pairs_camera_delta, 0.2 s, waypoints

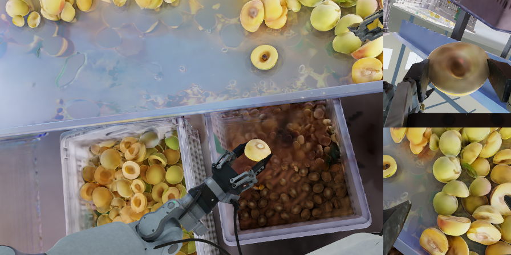R 329 -218 707, -10 -23 97, 76 -65 -8, 101. L 157 50 880, 77 -63 11, -52 -52 68, 58. Camera 1249, -29 -22 -93

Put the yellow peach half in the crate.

L: position x=-2 y=-4 z=-2 rotation rx=+2.2 ry=-1.7 rz=-0.6 grip=-5
